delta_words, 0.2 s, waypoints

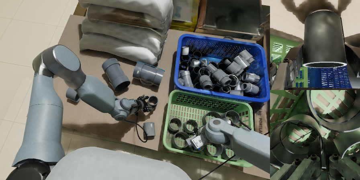R 327 968 87, 0 100 0, -49 0 87, 6. L 106 977 305, 61 71 35, -49 0 87, 59. Camera 1026, 0 93 37, 100 0 0

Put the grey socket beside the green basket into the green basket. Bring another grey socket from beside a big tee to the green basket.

R right 0 tipaway 0 open 12 L up 1 tipaway 0 open 14
